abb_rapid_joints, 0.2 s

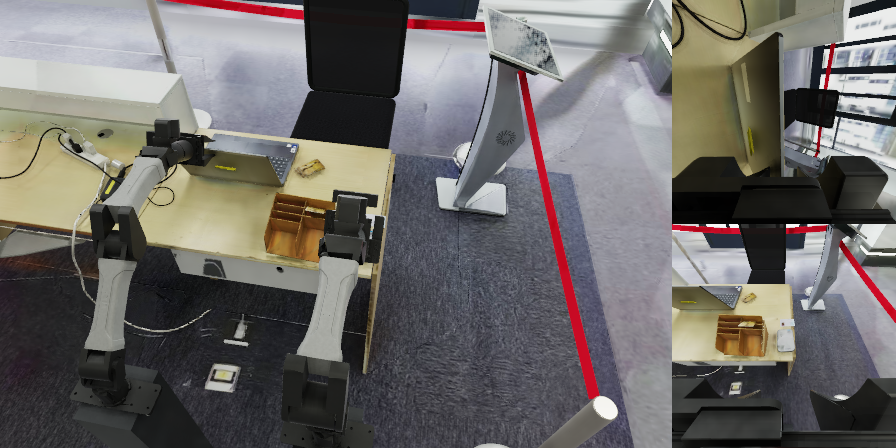R joints 1 71 71 -40 1 0, 337 -248 270, 76 0 -65, 0 -100 0, 74. L joints 4 146 142 -27 4 -88, 694 242 214, 85 -1 -52, 52 0 85, 41. Camera -300 -329 1087, 65 12 -75, 18 -98 0
T_ROB_R: MoveAbsJ [0.5,71.5,71.3,-40.5,0.7,0.1], vmax, fine, tool0;
T_ROB_R: g_MoveTo 74.0;
T_ROB_L: MoveAbsJ [4.1,146.3,141.6,-26.9,4.1,-87.7], vmax, fine, tool0;
T_ROB_L: g_MoveTo 41.1;

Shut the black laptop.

T_ROB_L: MoveAbsJ [4.2,148.0,143.1,-29.0,4.1,-87.7], vmax, fine, tool0;
T_ROB_L: g_MoveTo 29.9;
